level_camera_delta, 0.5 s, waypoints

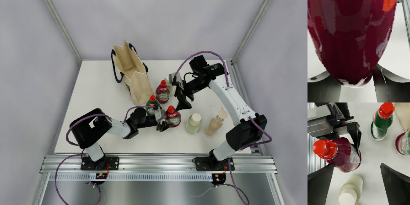R 103 692 420, -75 65 -9, -1 13 99, 85. L 84 825 381, 98 9 19, 19 4 -98, 49. Camera 938, -1 86 52, 100 1 0

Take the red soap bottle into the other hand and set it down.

R509528596508518502501 L510515496509512493459
